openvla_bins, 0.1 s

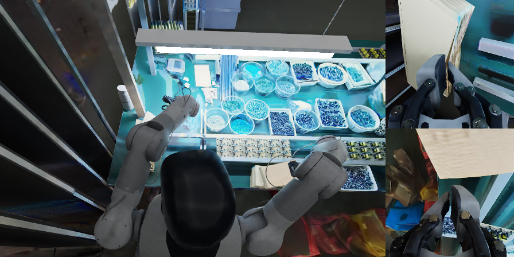R 564 219 1117, 4 55 83, -4 -83 55, 0. L -156 -20 1189, -52 31 79, 85 23 47, 0. Camera 1198, 2 -50 -87

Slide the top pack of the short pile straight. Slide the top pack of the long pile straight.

132 128 128 130 128 132 0 130 126 129 128 127 129 0
